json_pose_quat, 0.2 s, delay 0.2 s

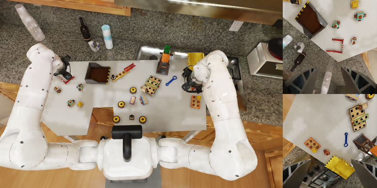R 334 -331 372, 32 -8 -94, 77 60 22, 72. L 434 357 385, 50 24 -83, -68 70 -22, 37. Camera -117 -39 1085, 48 -3 -88, -3 -100 2
{"right": {"position": [0.334, -0.331, 0.372], "rotation": [0.165, 0.447, 0.878, 0.040], "gripper": 0.072}, "left": {"position": [0.434, 0.357, 0.385], "rotation": [0.291, -0.389, 0.874, 0.006], "gripper": 0.037}}

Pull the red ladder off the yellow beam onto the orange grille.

{"right": {"rotation": [0.165, 0.446, 0.879, 0.039], "gripper": 0.071}, "left": {"position": [0.486, 0.353, 0.390], "rotation": [0.337, -0.339, 0.878, 0.014]}}
